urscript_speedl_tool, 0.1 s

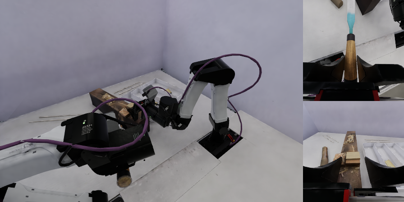R -81 496 629, -74 -9 66, 67 1 75, 73. L -92 450 298, -6 73 68, 94 -19 29, 33. Camera 633, 0 60 80, 100 0 0

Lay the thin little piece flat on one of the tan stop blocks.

speedl(in_tool([0.013, 0.024, -0.062, 0.01, -0.63, -0.15]), a=5) # right
rq_move(56) # right
speedl(in_tool([0.000, 0.000, 0.000, 0.00, 0.00, 0.00]), a=5) # left
rq_move(255) # left
